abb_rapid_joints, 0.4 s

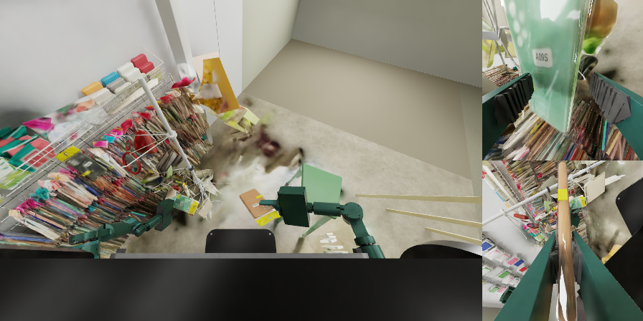R joints -121 96 99 -117 65 73 31, 247 -93 937, 20 88 -44, -55 -27 -79, 11. L joints 76 84 -28 1 133 26 -108, 347 409 548, 60 -16 -78, -76 18 -62, 68. Torso joints 38. Base. Camera 60 -1 1590, 51 0 -86, 0 -100 0
T_ROB_R: MoveAbsJ [-121.4,96.4,99.4,-117.1,64.7,73.1,31.4], vmax, fine, tool0;
T_ROB_R: g_MoveTo 11.2;
T_ROB_L: MoveAbsJ [76.1,84.4,-28.4,1.0,133.2,26.2,-108.2], vmax, fine, tool0;
T_ROB_L: g_MoveTo 67.8;
Set_torso [37.8];
Set_base [0.0,0.0,0.0];

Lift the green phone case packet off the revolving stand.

T_ROB_R: g_MoveTo 0.3;
T_ROB_L: MoveAbsJ [76.0,83.4,-28.6,-2.8,130.8,25.4,-104.4], vmax, fine, tool0;
T_ROB_L: g_MoveTo 38.9;
